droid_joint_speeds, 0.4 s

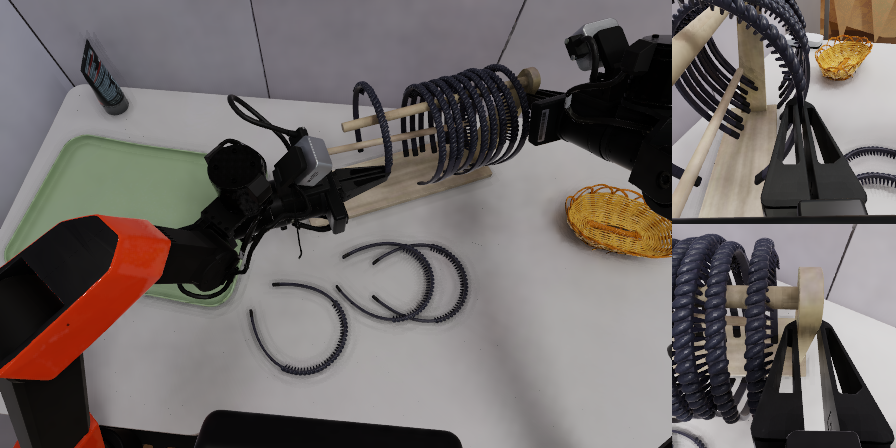R joints 8 109 -95 15 15 -8, 501 -218 215, 78 36 -51, 42 -91 0, 11. L joints -35 116 -54 -64 -32 6, 380 -28 184, 42 -91 -1, -91 -41 -9, 2. Camera 67 -3 657, 44 5 -89, 11 -99 0

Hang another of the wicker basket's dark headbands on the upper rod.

[0.00, 0.00, 0.00, 0.00, 0.00, 0.00, 1.00, -0.18, 0.27, -0.50, 0.23, 0.20, -0.10, 1.00]
